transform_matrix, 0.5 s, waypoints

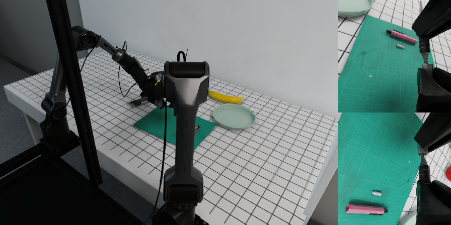R 346 -12 111, 41 40 -82, 71 43 56, 13. L 333 52 88, -8 -85 -52, -93 -13 34, 13. Camera -351 -530 668, 64 51 -56, 63 -78 1
right matrix: -0.575 0.710 0.407 0.346 0.811 0.427 0.400 -0.012 0.110 0.560 -0.821 0.111; gripper: 0.013
left matrix: 0.358 -0.931 -0.076 0.333 -0.507 -0.125 -0.853 0.052 0.784 0.344 -0.517 0.088; gripper: 0.013

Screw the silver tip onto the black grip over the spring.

right matrix: -0.574 0.710 0.408 0.346 0.811 0.426 0.401 -0.011 0.111 0.561 -0.821 0.111; gripper: 0.000
left matrix: 0.363 -0.930 -0.063 0.337 -0.507 -0.140 -0.850 0.047 0.782 0.341 -0.523 0.089; gripper: 0.000
